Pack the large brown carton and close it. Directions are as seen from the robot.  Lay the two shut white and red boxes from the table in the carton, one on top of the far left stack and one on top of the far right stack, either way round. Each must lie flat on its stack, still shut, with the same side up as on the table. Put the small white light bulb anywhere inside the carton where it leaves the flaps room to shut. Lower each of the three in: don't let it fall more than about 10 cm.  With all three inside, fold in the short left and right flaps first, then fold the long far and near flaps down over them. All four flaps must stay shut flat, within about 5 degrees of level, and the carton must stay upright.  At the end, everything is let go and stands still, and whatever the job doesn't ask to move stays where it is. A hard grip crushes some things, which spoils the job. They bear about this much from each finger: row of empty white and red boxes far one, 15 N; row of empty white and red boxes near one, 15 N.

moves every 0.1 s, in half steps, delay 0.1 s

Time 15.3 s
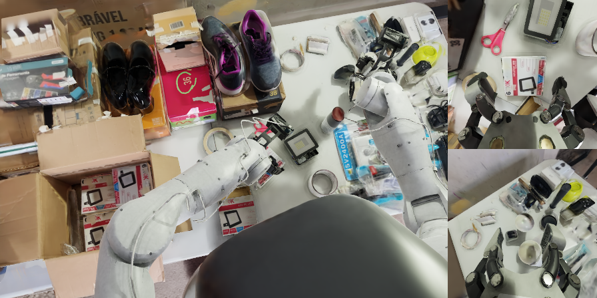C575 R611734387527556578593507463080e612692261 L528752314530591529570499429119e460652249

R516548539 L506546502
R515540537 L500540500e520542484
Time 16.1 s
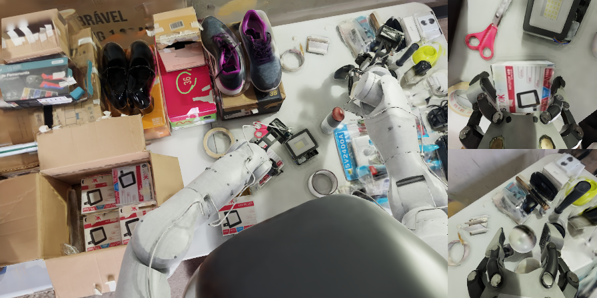C575 R615745396528556578592508462070e605691270 L530762315529591528570499429114e467661246

R500498500500500500492 L501500498500500500495
R500498500500500500492 L500500500500500500495
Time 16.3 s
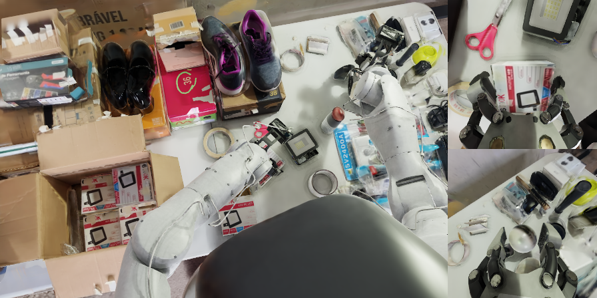C575 R615744396528556578592508462064e605691270 L530762315530591528570499429114e467661246

R500500500500500500492 L499500502500500500506
R502500501500500500492
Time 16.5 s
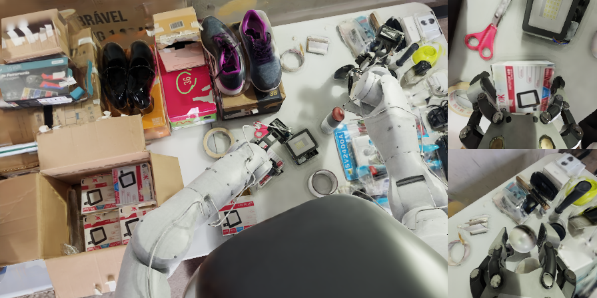C575 R615744396528556578592508462059e605691270 L529762315529591528570499429114e467661246

R502500501500500500492
R502500501500500500492
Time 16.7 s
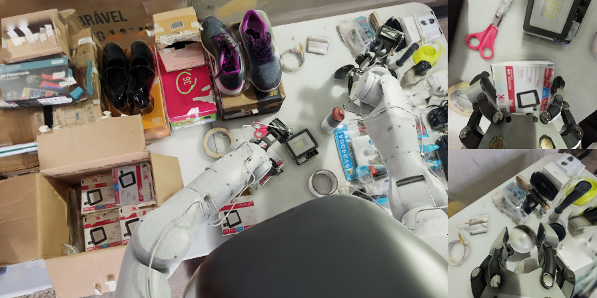C575 R615744396528556578592508462057e605691270 L529762315529591528570499429114e467661246

R500500500500500500495
R500500500500500500495
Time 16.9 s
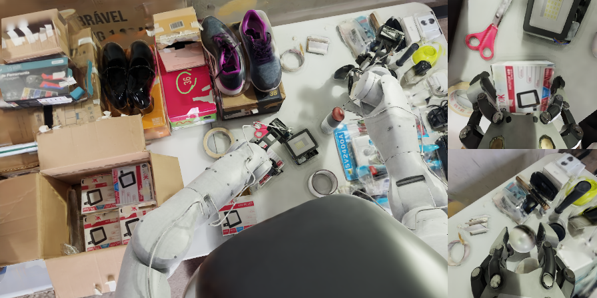C575 R615744396528556578592508462057e605691270 L530762315529591528570499429114e467661246

R500500500500500500506
hold
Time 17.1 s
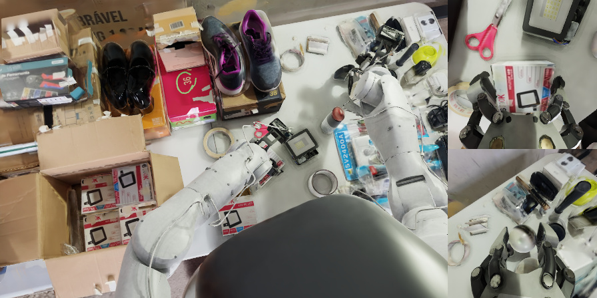C575 R615744396528556578592508462057e605691270 L530762315530591528570499429114e467661246

hold
hold
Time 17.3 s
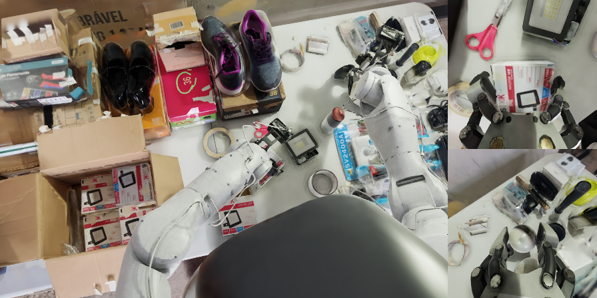C575 R615744396528556578592508462057e605691270 L530762315530591528570499429114e467661246

R499466497 L500468500
R500434496 L500434500
R498390499 L481416514502490501500
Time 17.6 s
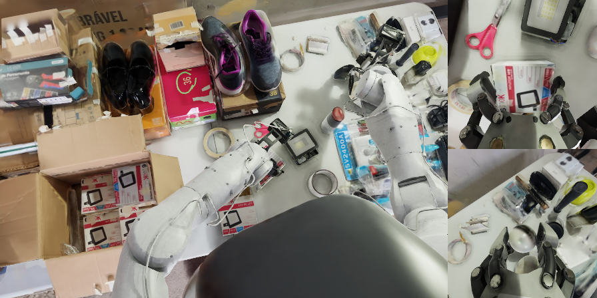C575 R615739396528557577592507462057e608690269 L530756314529592528570499429114e463658247

R498370495 L465416520502480501500
R476366485503490497500 L440404507501496498500e410458497
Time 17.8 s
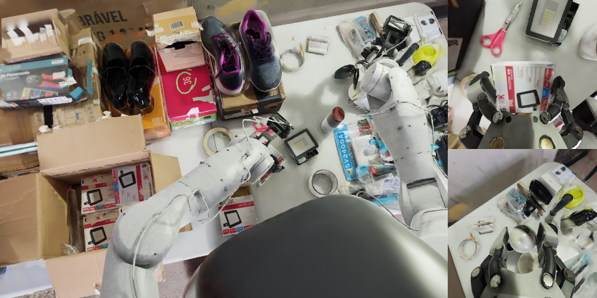C575 R614726395528557577592508461057e612688268 L526748316526592530576500434114e457653248

R457376473503484497500 L425390492501516498500e388448487
R423422450502472494500 L415384490501520498500
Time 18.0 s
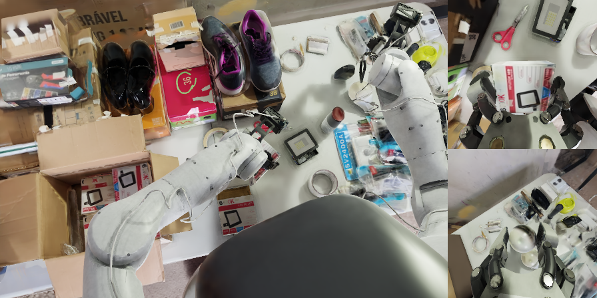C575 R612717393525557578593507465057e617686267 L521741315528592528573499431114e450649248

R398456437502464494500 L419382487503522499500
R386486426500460494500e522510448 L412384487503522499500
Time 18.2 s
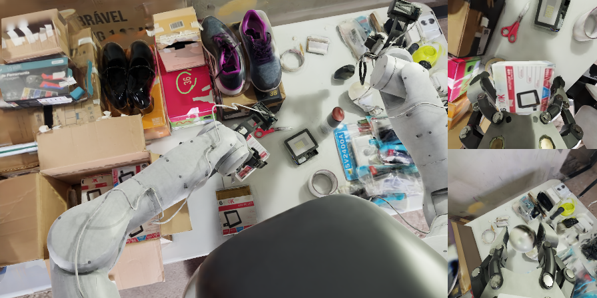C575 R603709388517555581597506475057e621684264 L512730313531592526567499426114e439642245

R388484426502458494500e518508453 L410388486503522499500
R387488424500460496500 L398404480502520501500e416462443
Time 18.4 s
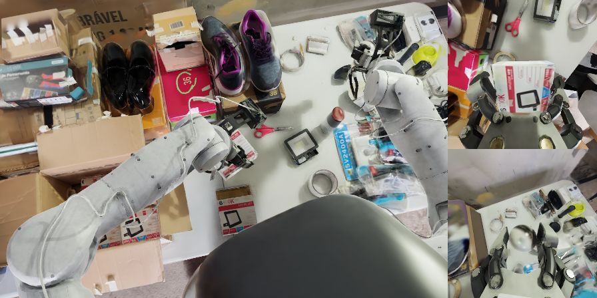C575 R588707379503555584600503494057e624685258 L501716311534591522558498419114e428634240

R386486426500460494500 L387422474502520501500e418476433
R383484427500458494500 L378454466503518499500
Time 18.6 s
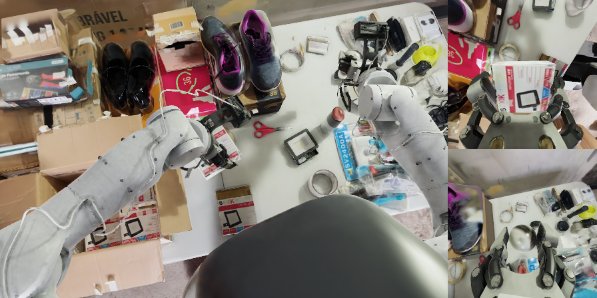C575 R576705372492555583600501508057e626684256 L489708307535592519551498414114e420631234

R386486426500458494500 L369476460503516499500
R387484424500460494500 L368496453500514500500
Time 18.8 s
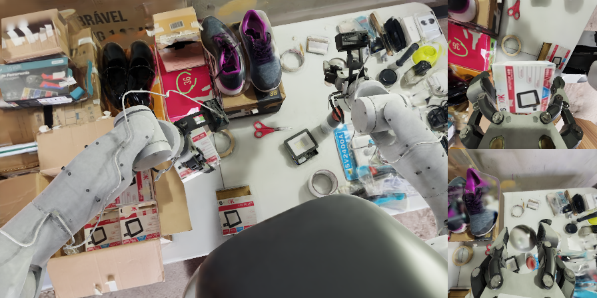C575 R564704364481555581597499523057e627683255 L477705303537591518545499411114e412629226

R388486422500460496500 L368504453500512500500e446516418
R388484422502460494500 L369508451500514500500e454524420
